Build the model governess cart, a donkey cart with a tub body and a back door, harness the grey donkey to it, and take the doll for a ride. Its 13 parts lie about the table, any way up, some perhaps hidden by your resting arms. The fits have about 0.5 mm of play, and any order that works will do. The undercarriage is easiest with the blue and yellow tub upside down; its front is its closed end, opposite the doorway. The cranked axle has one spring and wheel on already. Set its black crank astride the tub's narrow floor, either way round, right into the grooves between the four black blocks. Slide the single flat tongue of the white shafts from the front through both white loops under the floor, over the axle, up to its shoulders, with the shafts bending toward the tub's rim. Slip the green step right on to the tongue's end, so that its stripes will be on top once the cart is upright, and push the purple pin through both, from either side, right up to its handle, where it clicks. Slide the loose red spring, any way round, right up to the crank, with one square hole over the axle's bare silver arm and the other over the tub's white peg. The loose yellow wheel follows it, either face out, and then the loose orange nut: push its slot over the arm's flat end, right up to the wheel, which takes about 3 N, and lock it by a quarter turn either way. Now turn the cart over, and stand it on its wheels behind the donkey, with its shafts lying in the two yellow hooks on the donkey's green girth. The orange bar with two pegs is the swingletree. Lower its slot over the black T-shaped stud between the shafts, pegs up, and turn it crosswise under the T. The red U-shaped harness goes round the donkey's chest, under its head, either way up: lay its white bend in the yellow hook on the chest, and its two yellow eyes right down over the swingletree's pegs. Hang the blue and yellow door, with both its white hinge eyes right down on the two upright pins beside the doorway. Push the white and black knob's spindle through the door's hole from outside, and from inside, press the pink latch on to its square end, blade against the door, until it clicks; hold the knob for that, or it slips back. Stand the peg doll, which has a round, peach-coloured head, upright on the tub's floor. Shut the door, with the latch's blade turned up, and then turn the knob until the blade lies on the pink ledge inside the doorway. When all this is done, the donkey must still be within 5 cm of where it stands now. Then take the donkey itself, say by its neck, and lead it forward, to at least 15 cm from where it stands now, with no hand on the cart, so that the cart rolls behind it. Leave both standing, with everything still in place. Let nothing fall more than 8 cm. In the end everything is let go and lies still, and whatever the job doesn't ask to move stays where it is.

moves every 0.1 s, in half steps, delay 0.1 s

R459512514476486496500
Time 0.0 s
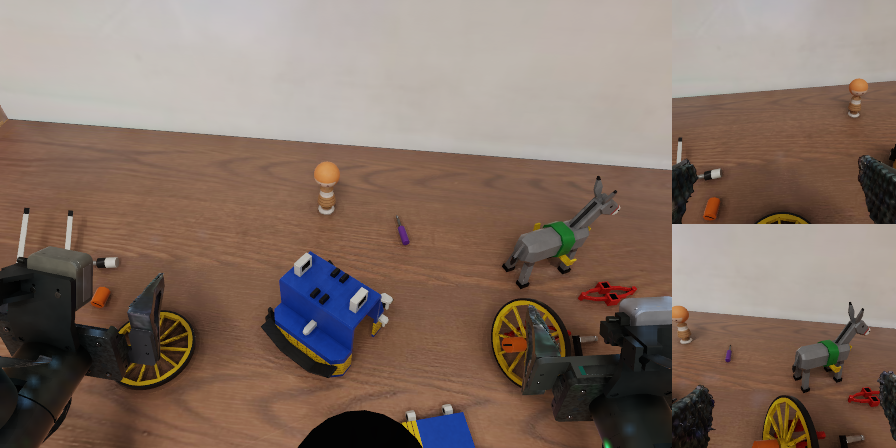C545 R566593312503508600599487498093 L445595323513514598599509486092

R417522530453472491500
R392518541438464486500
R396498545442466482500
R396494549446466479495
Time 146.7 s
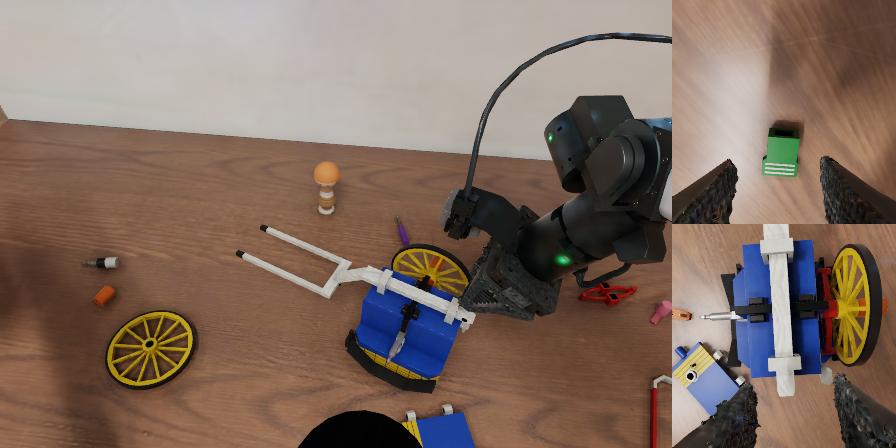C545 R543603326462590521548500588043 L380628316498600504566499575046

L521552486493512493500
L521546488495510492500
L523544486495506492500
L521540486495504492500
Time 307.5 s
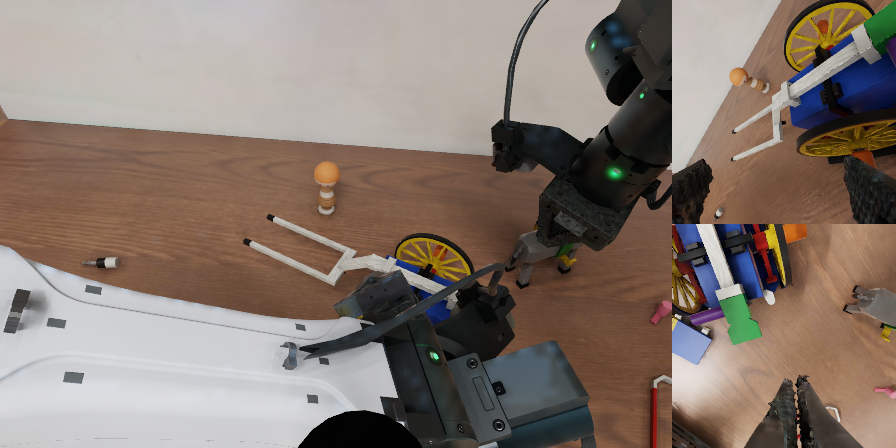C545 R563586330492598519570492570000 L518598318501551586550575456075

R562442476522544518500 L518478522451538531500
R519464488515522511500 L520486520447542533500
R492480497509506507500 L522490524441546534500
R490484497507504505500 L524504524436552539500
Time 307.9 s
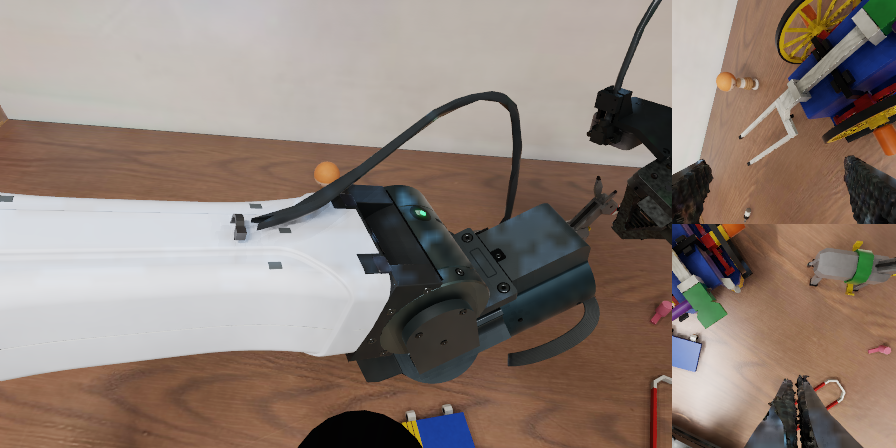C545 R576579326492595529585492551000 L517592322500567574531570436075

R490484497507502505500 L526512523433560529500
R490484499508502503500 L530512521431566515500
R492484499508502503500 L530510517435570496500
R496488498506502501500 L532508515440572484500
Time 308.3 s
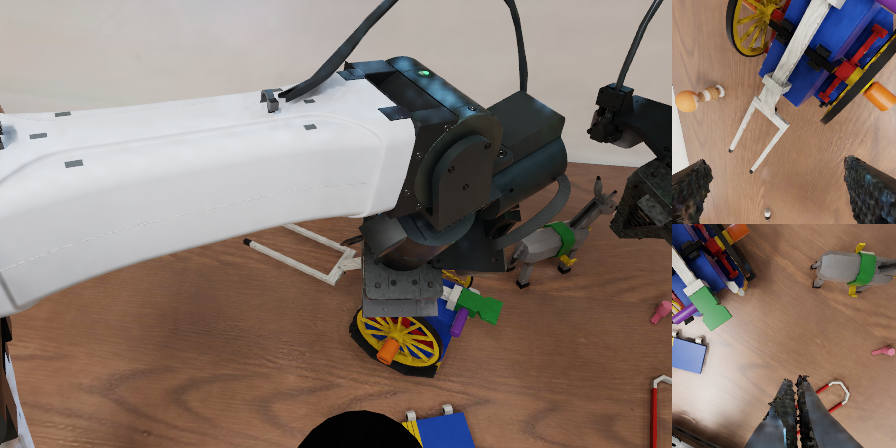C545 R575578326490595530586493550000 L516592327499589545498545411075

R498494500 L531510511446568479500
L533510509449564477500
L536518515449566475500
L535522525447566471500
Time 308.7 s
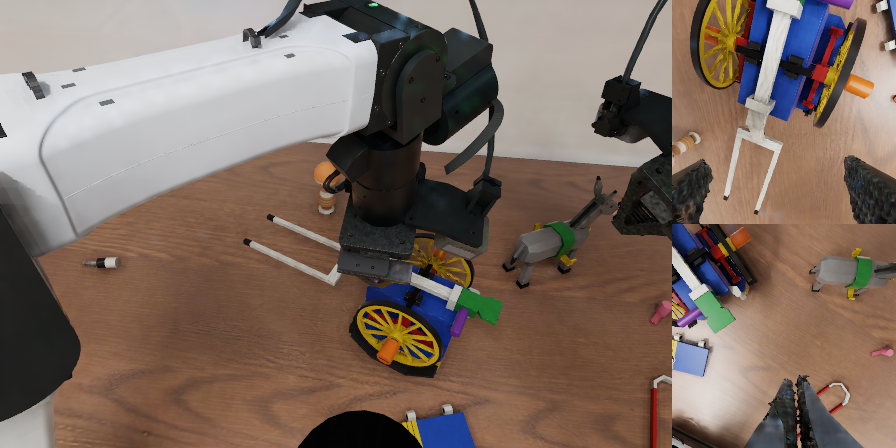C545 R574576326490594532587492549000 L517594331511598518474520406075

L538554542453552477500
L544582556464538480500
L540564534476526484500
L527528513486516485500
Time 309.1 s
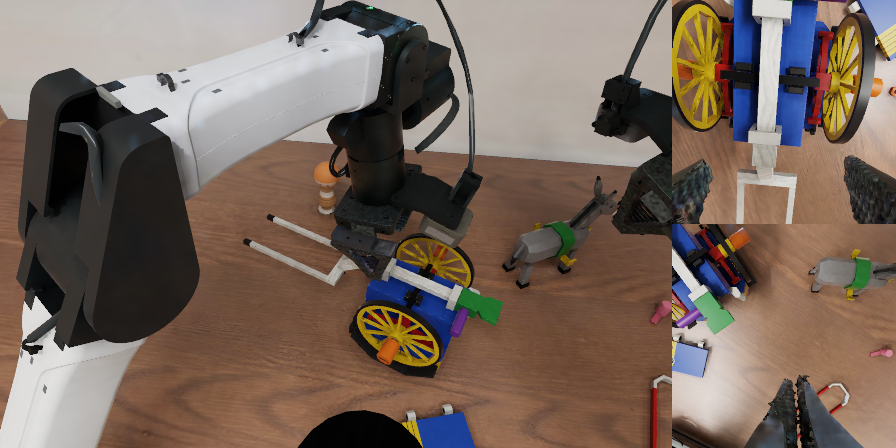C545 R574576326490594532587492549000 L519605339516598493455501411075

L520490504494510482500
L519478506496504482500
L515480507497502486500
L515482507497502486500
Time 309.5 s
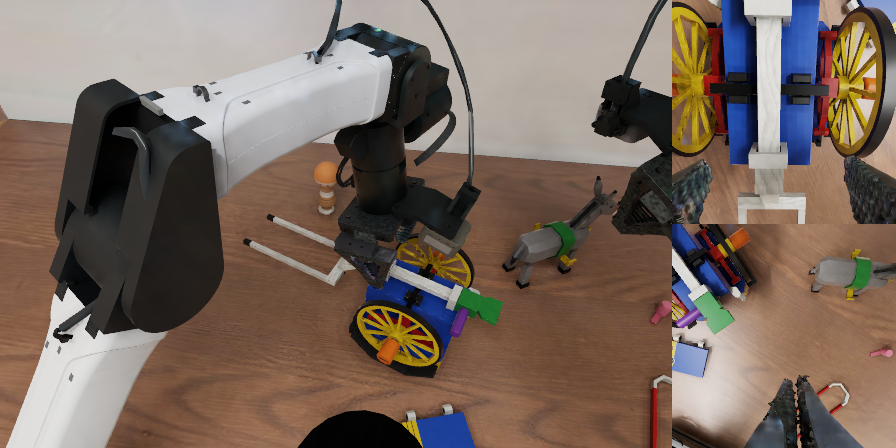C545 R574576326490594532587492549000 L521608339517598489451499413075

L509492505497500490500
L504502502495500494500
L502504500
L502504500
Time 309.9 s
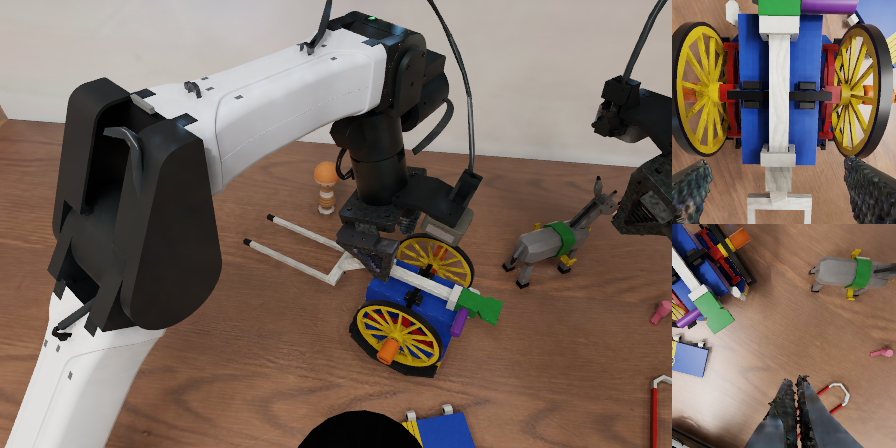C545 R574577326490594532587492549000 L522606340522597488450500413075

L502504502
L500504502
L498504500
hold
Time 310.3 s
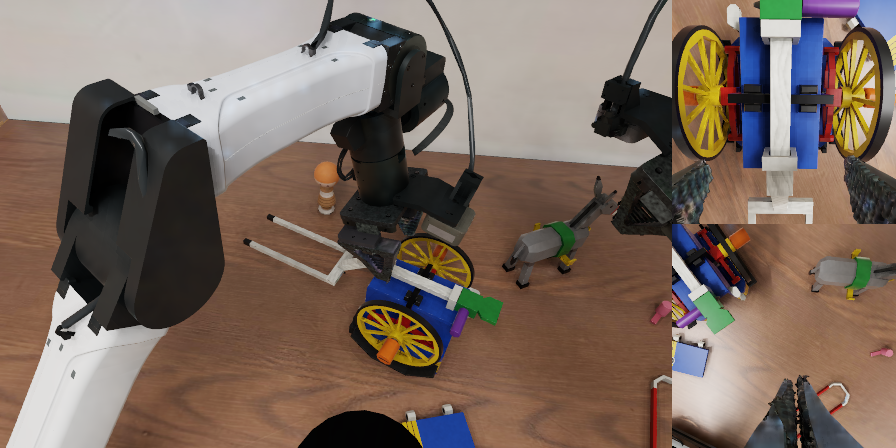C545 R574577326490594532587492549000 L523606340523596487450500413075

hold
L504522496
L509542493
L507540491
L507538485
